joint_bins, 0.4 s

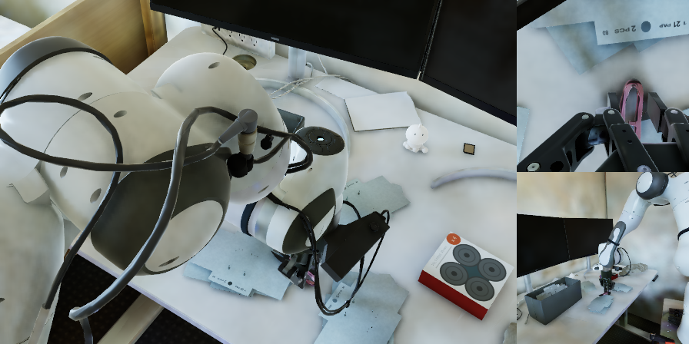R joints -40 24 16 -132 -14 155 -82, 481 -204 14, 0 0 -100, -94 34 0, 33. Camera -72 -336 915, 62 25 -74, 38 -93 0

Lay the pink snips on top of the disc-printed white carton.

128 128 128 128 128 128 128 95
